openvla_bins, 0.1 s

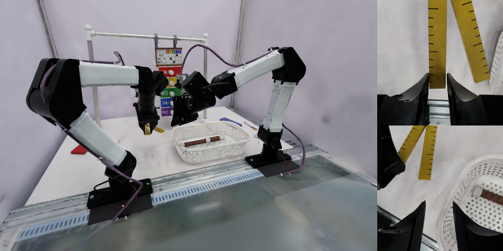R -49 -15 720, -68 22 70, 69 -13 71, 35. L -172 18 728, -23 55 80, 92 -14 36, 22. Camera 456, 0 -91 -40

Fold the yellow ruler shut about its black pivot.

128 128 128 128 128 128 104 124 128 134 128 125 126 0
